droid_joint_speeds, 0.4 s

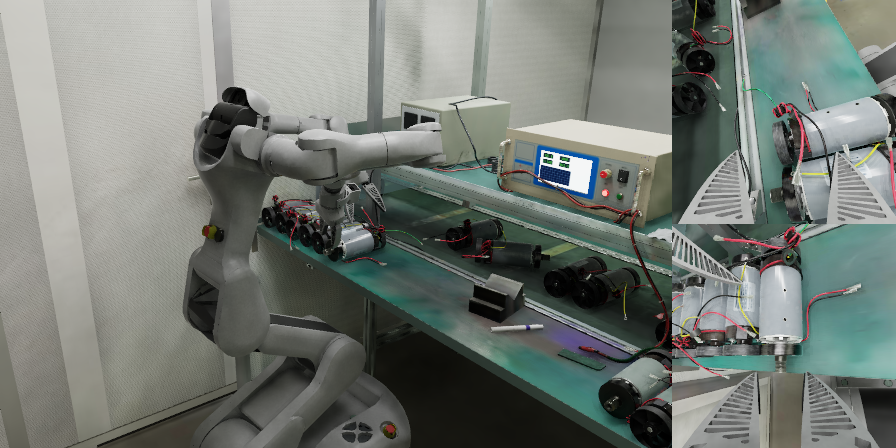R joints 25 -27 -112 -133 164 28 -51, 239 147 104, 26 40 -88, -4 -90 -43, 57. L joints -14 50 94 -61 -24 -14 -73, 465 204 118, 5 -47 -88, -93 29 -20, 119. Base. Camera -916 -1247 815, 61 72 -34, 76 -65 0

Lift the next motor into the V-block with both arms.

[-0.19, 0.18, -0.03, 0.27, -0.11, 0.02, 0.05, 0.59, 0.00, 0.00, 0.00, 0.00, 0.00, 0.00, 0.00, 0.00, 0.000, 0.000, 0.000]
